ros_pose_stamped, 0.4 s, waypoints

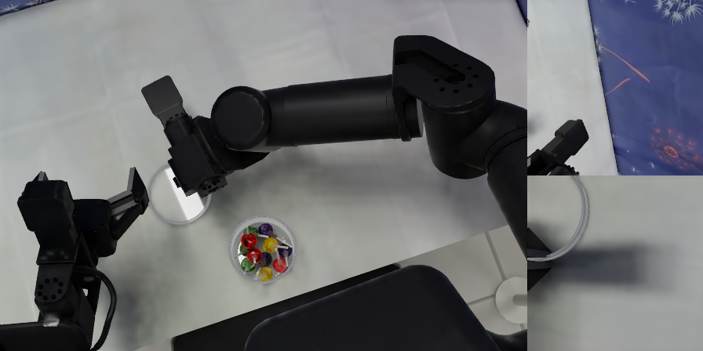R 344 76 16, 0 0 -100, 18 -98 0, 4. L 361 205 237, 81 -24 -53, -27 -96 3, 107. Camera 145 46 1106, 16 -5 -99, -31 -95 0
right_pose: {position: {x: 0.3444, y: 0.0762, z: 0.0161}, orientation: {x: -0.996, y: -0.091, z: 0.000, w: 0.000}}
right_gripper: {position: 0.0043}
left_pose: {position: {x: 0.3609, y: 0.2051, z: 0.2371}, orientation: {x: 0.869, y: -0.110, z: 0.476, w: 0.080}}
left_gripper: {position: 0.1066}

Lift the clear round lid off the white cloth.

right_pose: {position: {x: 0.3461, y: 0.0723, z: 0.0231}, orientation: {x: -0.996, y: -0.082, z: 0.001, w: 0.031}}
right_gripper: {position: 0.0000}
left_pose: {position: {x: 0.3677, y: 0.1734, z: 0.2263}, orientation: {x: 0.839, y: -0.179, z: 0.489, w: 0.157}}
